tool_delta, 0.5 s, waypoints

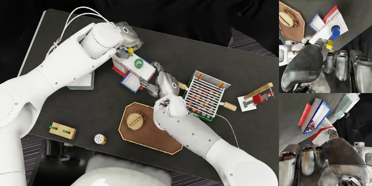R 31 869 315, -60 64 47, -61 0 -79, 59, tips -49 -67 203, -46 -140 202, -17 -80 100, 3 -81 93, 21 -87 83. L -31 803 383, 1 100 -1, 61 0 80, 15, tips -32 90 195, -32 115 196, -12 80 100, 7 81 93, 26 87 83. Camera 972, 0 96 26, 100 0 0

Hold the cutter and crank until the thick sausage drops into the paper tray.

R499501501500500500486t500500500 L511513500500501500485t500500500i500501500r500500500
